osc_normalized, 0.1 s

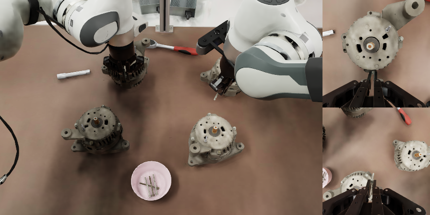R 497 -163 226, 10 8 -99, 66 -75 1, 8. L 621 131 127, 0 0 -100, 2 -100 0, 8. Camera 0 0 911, 53 1 -84, 2 -100 0

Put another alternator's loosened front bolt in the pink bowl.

[-0.135, 0.106, -0.011, 0.037, -0.034, 0.028, 1.00, 0.001, -0.001, 0.002, -0.003, 0.002, 0.095, 0.99]
